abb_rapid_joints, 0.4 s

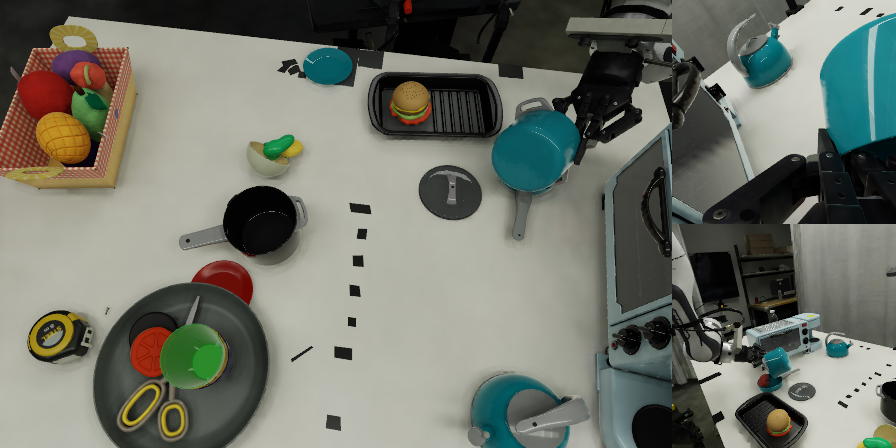R joints 23 28 5 -133 -118 119 9, 583 133 119, 83 -42 -37, -55 -71 -43, 7. Camera 969 -234 676, -43 0 -90, -1 100 0
MoveAbsJ [23.4,27.6,5.3,-132.6,-118.2,118.5,9.1], vmax, fine, tool0;
g_MoveTo 7.3;

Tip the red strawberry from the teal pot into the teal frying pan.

MoveAbsJ [18.9,22.6,3.6,-131.9,-117.6,133.6,6.5], vmax, fine, tool0;
g_MoveTo 0.0;
